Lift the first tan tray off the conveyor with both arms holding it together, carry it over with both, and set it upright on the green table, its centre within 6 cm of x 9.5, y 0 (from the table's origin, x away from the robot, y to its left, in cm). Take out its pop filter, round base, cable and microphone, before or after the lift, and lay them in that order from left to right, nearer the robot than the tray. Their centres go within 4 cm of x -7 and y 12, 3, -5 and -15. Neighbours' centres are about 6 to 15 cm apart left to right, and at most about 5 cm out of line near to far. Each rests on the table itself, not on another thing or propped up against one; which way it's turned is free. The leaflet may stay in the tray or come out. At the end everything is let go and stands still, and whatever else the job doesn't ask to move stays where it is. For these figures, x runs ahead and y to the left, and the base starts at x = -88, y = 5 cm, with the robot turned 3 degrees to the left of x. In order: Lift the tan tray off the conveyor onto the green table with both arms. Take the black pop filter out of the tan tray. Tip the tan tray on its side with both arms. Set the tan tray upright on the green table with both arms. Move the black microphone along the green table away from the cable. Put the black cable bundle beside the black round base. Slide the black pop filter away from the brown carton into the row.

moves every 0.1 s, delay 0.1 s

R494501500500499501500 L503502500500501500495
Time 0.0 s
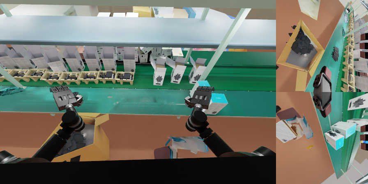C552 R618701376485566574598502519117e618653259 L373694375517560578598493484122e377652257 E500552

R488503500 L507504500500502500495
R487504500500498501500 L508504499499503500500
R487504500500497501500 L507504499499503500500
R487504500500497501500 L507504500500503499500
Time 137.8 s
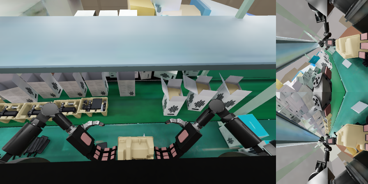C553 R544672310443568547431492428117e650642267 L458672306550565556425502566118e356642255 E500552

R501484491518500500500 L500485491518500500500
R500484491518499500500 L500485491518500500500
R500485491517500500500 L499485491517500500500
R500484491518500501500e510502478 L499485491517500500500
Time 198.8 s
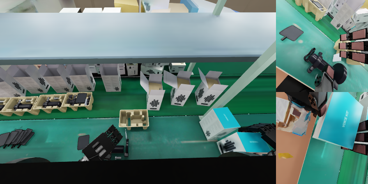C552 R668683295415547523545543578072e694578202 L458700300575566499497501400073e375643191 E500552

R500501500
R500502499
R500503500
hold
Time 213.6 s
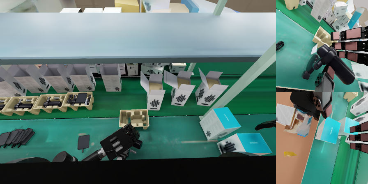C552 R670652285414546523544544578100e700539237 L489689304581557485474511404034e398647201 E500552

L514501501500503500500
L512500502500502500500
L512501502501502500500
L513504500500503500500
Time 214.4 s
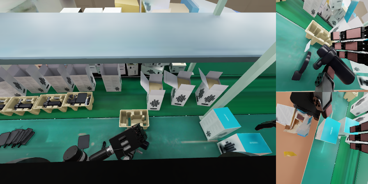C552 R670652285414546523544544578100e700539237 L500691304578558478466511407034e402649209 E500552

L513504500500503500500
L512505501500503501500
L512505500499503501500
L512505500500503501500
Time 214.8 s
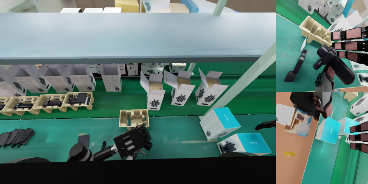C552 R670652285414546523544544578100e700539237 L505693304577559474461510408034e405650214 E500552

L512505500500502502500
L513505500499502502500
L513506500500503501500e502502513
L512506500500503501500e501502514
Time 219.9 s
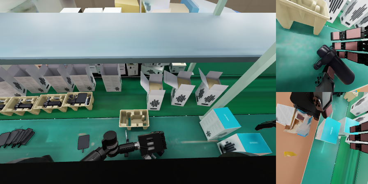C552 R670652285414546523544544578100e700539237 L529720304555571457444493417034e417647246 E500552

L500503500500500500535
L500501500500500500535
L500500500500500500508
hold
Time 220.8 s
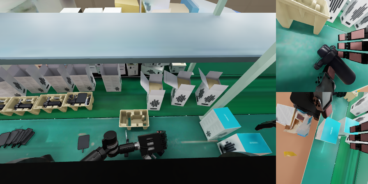C552 R670652285414546523544544578100e700539237 L530720304555571456444493417066e417647246 E500552

L497480500501501498500
L494477500501501496500
L490475500501500494500
L487472499502500492500
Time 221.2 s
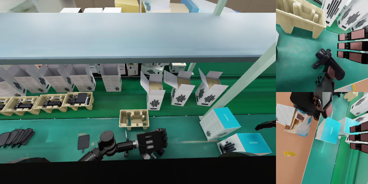C552 R670652285414546523544544578100e700539237 L528710304558569457443496418066e411650243 E500552

L479474499502501492500e468508493
L474476499502501492500e465507495
L478487500501501496500
L485496500500501499500
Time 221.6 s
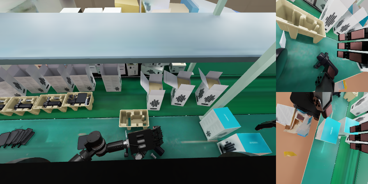C552 R670652285414546523544544578100e700539237 L519699304566563458442506419066e399652240 E500552

L487496500501501499500
L487496499
L486497499501501499500
L486497500501501498500
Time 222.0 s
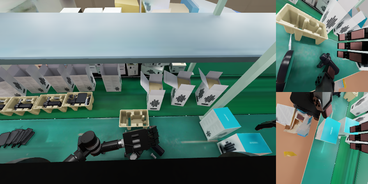C552 R670652285414546523544544578100e700539237 L514697303566562457441507419066e394653239 E500552

L491498501
L491499500500501500505
L488499499500501500505
L486500500501501500500
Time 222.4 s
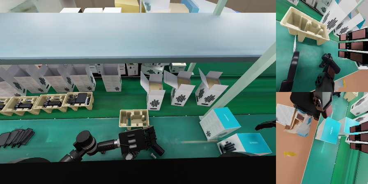C552 R670652285414546523544544578100e700539237 L509696303566561457440509420071e389653238 E500552

L486500500
L486499500
L487499499500501500500
L487500500500502500500
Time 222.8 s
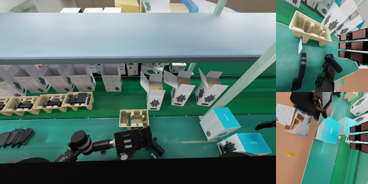C552 R670652285414546523544544578100e700539237 L503696303566562457439509421071e385653237 E500552

L491500501
L491500501501501500506
L488500500501501500506
L486500500
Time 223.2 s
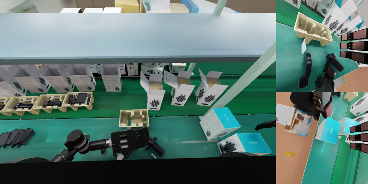C552 R670652285414546523544544578100e700539237 L498696303565562456437510423077e381653237 E500552

L486500500500501500500
L486500500
L486500500501501500500
L486500499
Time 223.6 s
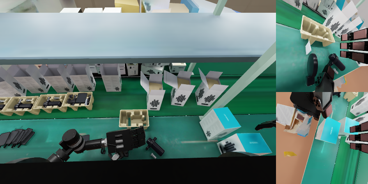C552 R670652285414546523544544578100e700539237 L492696303564562455436510424077e376653237 E500552

L489500500500501500500
L490500500
L487500500500501500500
L486500500501502500500
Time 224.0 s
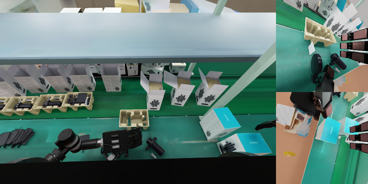C552 R670652285414546523544544578100e700539237 L487696302563562454435511425077e373652236 E500552

L486500501
L486500501
L487501500500501501500
L487501499
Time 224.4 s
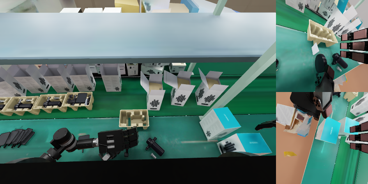C552 R670652285414546523544544578100e700539237 L481696302563563454434511426077e368651236 E500552

L490500500501501500500
L490501500
L487502500500501501500
L486502500e488497504
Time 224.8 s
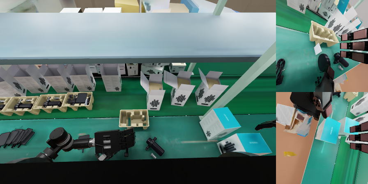C552 R670652285414546523544544578100e700539237 L476696302561563453433511427077e365651236 E500552

L486501500501502501500
L486501500
L487501501
L486502500500501501500
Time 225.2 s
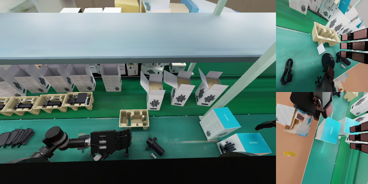C552 R670652285414546523544544578100e700539237 L470696301560565452431511429077e360649237 E500552

L492501500
L492502501500501501500
L488503500501501502500
L487504500
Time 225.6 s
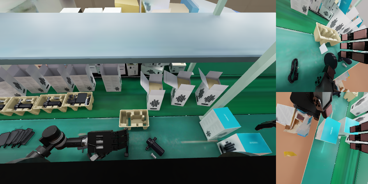C552 R670652285414546523544544578100e700539237 L466697301558565451430510430077e358649237 E500552

L487504499500501502500
L487504500
L487504501501501502500
L488503500
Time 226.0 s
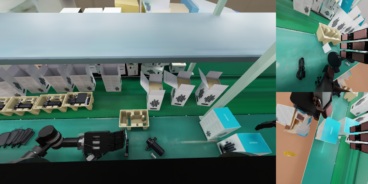C552 R670652285414546523544544578100e700539237 L460699301556567451429509431077e354647237 E500552

L488503500500501502500
L488505500500502503500
L488505500501501503500
L487505500501501503500
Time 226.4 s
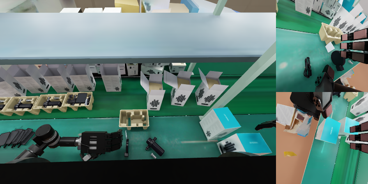C552 R670652285414546523544544578100e700539237 L454701301552570450427506432077e351646238 E500552

L487505499
L489505500500501502500
L490505500
L494502501
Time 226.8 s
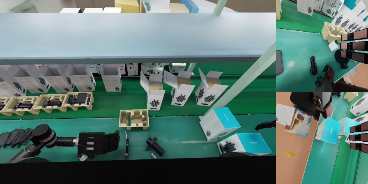C552 R670652285414546523544544578100e700539237 L449703300549572450426504433077e348645238 E500552

L494502500500500502500
L493503500
L493503500501501502500
L493503500
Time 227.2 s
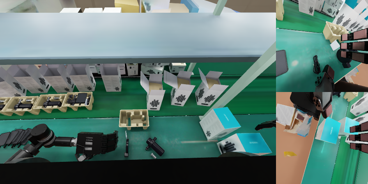C552 R670652285414546523544544578100e700539237 L446704300547573450425502434077e347644238 E500552

L494503500
L495503500500500501500
L495502500500501502500
L496501500
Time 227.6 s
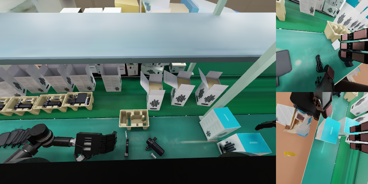C552 R670652285414546523544544578100e700539237 L444705300545574450425501434077e346644238 E500552

L496501500
L496502500
L497502500500500501500
L497501500
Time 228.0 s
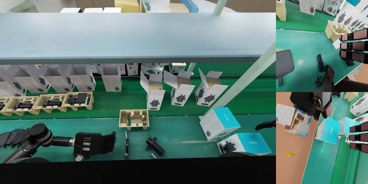C552 R670652285414546523544544578100e700539237 L442706300544574450424500435077e345643238 E500552

L497501500
L498501500
L498501500500500501500
L498501500
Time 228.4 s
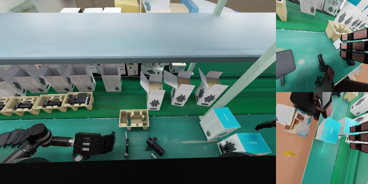C552 R670652285414546523544544578100e700539237 L441706300543575450424500435077e345643238 E500552

L498501500
L498501500
L498501500500501501500
L498501500
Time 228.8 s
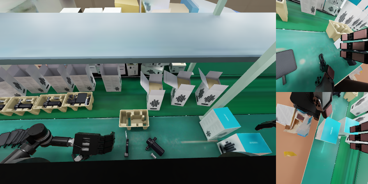C552 R670652285414546523544544578100e700539237 L440707300543575449424499435077e344643238 E500552

L498501501
L497501500
L497501500
hold
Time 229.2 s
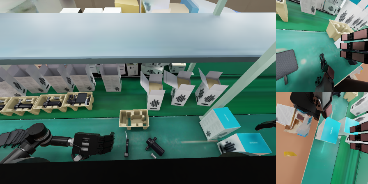C552 R670652285414546523544544578100e700539237 L439707300542575449424499435077e344643238 E500552

hold
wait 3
L499506500500501501500
L498512501500502501500
L498513501
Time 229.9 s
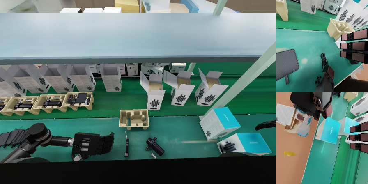C552 R670652285414546523544544578100e700539237 L438709300541576449423498436077e344643239 E500552

L498512501500502500500
L498512501
L498511502500502500500
L499509501
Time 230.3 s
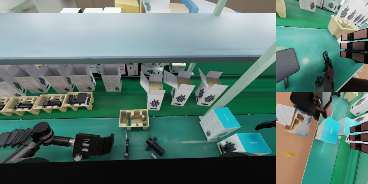C552 R670652285414546523544544578100e700539237 L437714300539576448422498438077e347644242 E500552

L500508501
L500508500
L500507500
L501506500
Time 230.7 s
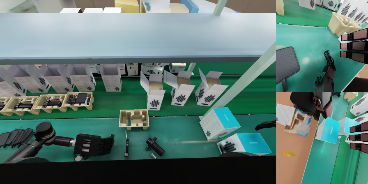C552 R670652285414546523544544578100e700539237 L437718300539576448421498439077e349644244 E500552

L501505500
L500505500
L500505500
L501504500
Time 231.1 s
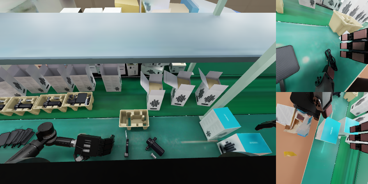C552 R670652285414546523544544578100e700539237 L437721300539576448421498439077e350645245 E500552

L501504500
L500504500
L500503500
L500502500
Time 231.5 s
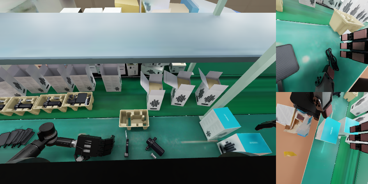C552 R670652285414546523544544578100e700539237 L437723300539576448421498439077e351645245 E500552

L500502500
L501502500
L501502500
L500502500
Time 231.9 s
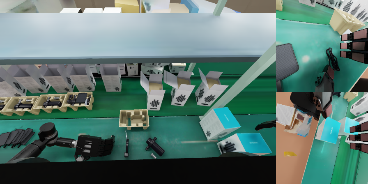C552 R670652285414546523544544578100e700539237 L437724300539576447421498439077e352645246 E500552

L500502500
L501502500
L501502500
L500502501
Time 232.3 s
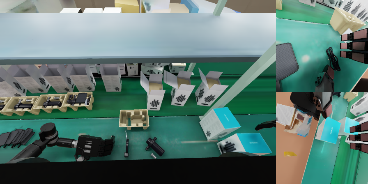C552 R670652285414546523544544578100e700539237 L437724300539576447421498439077e352646246 E500552

L500502501
L500502500
L500503500
L500502500
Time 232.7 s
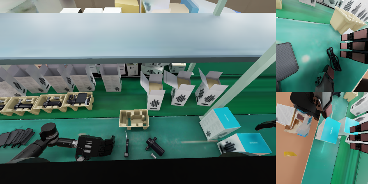C552 R670652285414546523544544578100e700539237 L437725301539576448421498439077e353646247 E500552

hold
hold
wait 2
L501500500500501500466
L501500500500501500466
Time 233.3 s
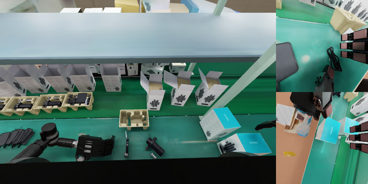C552 R670652285414546523544544578100e700539237 L437726301539576448421498439059e353646247 E500552

hold
hold
hold
hold
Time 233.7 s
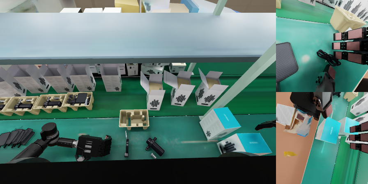C552 R670652285414546523544544578100e700539237 L437726301538576447420498440043e354646247 E500552

hold
L500500500500500500467
L500500500500500500467
hold
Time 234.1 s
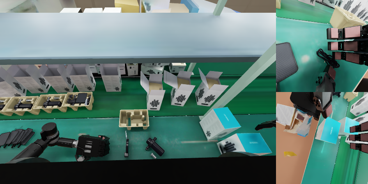C552 R670652285414546523544544578100e700539237 L437726301538576447420498440014e354646247 E500552

hold
hold
hold
hold
